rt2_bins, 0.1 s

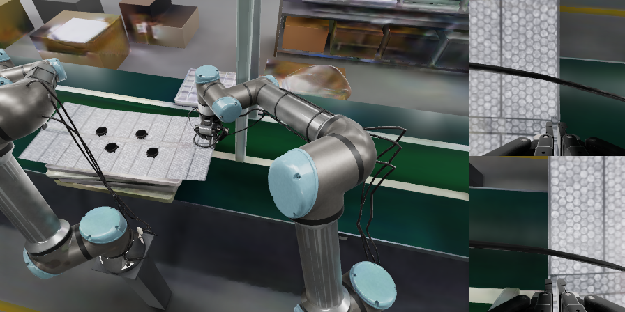R 413 162 185, 0 0 -100, -6 100 0, 8. L 360 874 184, 1 0 -100, -7 100 0, 8. Camera -295 -83 978, 64 14 -76, 22 -98 0

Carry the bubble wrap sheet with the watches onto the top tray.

0 128 128 127 128 128 128 254 128 128 127 128 128 128 255
